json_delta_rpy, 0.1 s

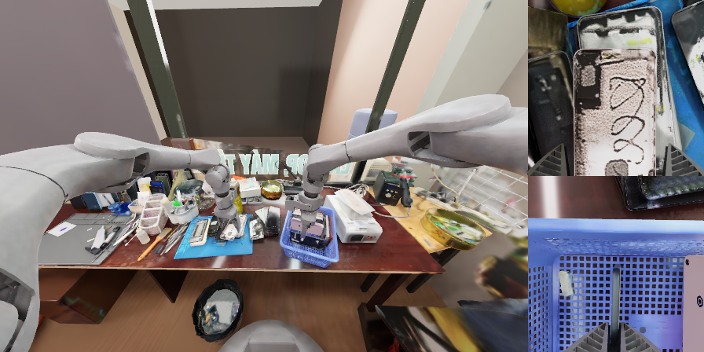R 499 -144 79, 0 0 -100, 95 -30 0, 7. L 559 211 48, 7 0 -100, -24 -97 -1, 82. Base. Camera 45 25 667, 86 2 -51, 2 -100 -1

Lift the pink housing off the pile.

{"right": {"grip": 0.00}, "left": {"position": {"x": 0.3, "y": 0.2, "z": -0.8}}}
